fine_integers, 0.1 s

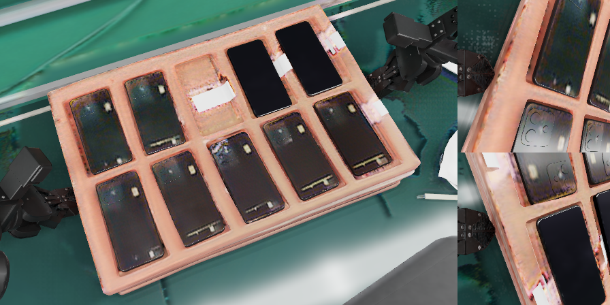R 439 -397 44, 21 44 -87, 91 -42 0, 0. L 486 196 30, 14 -55 -82, -97 -26 1, 0. Camera 152 56 839, 34 -17 -93, -45 -89 0
43894,-39724,4448,-23642,-15080,-6172,0,48574,19614,2961,21380,-16340,6571,0

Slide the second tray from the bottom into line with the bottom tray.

44021,-40181,4376,-23468,-15130,-6241,0,49112,19954,3311,21250,-16371,6725,0
